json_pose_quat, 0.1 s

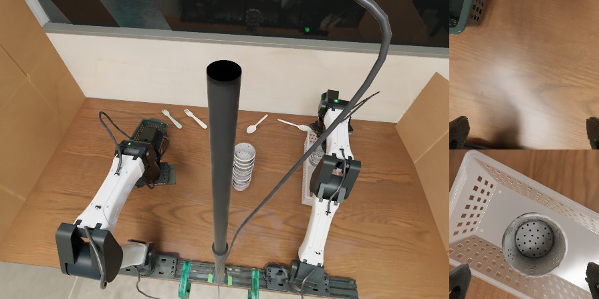R 492 -366 144, 15 -29 -95, -94 -34 -4, 91. L 239 244 177, 15 5 -99, 23 -97 -1, 92. Camera -112 -8 930, 56 4 -83, 9 -100 2
{"right": {"position": [0.492, -0.366, 0.144], "rotation": [0.079, 0.806, -0.568, 0.146], "gripper": 0.091}, "left": {"position": [0.239, 0.244, 0.177], "rotation": [0.015, -0.990, -0.114, -0.079], "gripper": 0.092}}

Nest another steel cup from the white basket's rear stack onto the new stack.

{"right": {"position": [0.490, -0.374, 0.135], "rotation": [0.088, 0.806, -0.569, 0.138], "gripper": 0.092}}
